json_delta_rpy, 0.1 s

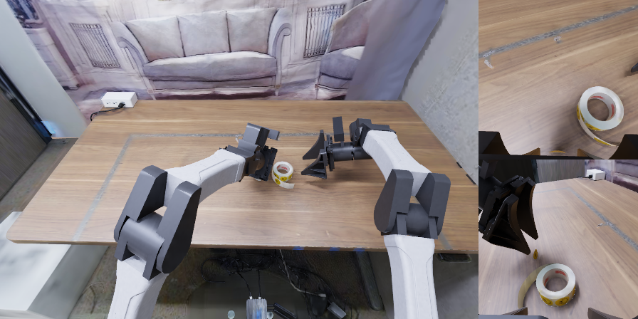R 551 -178 57, 20 92 -33, 97 -24 -9, 74. L 524 -19 51, 67 -29 -68, -41 -91 -1, 46. Camera 25 28 638, 69 2 -72, 1 -100 -1

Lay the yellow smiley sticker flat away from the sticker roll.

{"right": {"grip": 1.00}, "left": {"position": {"x": -0.1, "y": 0.2, "z": -3.5}, "rotation": {"roll": -0.3, "pitch": -0.6, "yaw": 0.1}, "grip": 0.63}}
